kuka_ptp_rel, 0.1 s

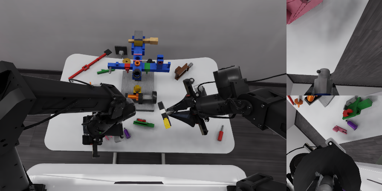R joints 20 72 40 -26 -43 77, 226 -98 191, 11 78 -62, -67 -40 -63, 14. L joints -48 110 60 -65 -18 28, 180 177 71, -7 50 -86, -99 -15 -1, 20. Camera 0 -1 700, 48 -2 -88, 1 -100 3

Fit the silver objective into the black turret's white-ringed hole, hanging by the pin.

R: GRIP(0.0)
L: PTP_REL {A1 0.00, A2 -0.04, A3 0.05, A4 -0.08, A5 0.00, A6 0.02}
L: GRIP(0.0)
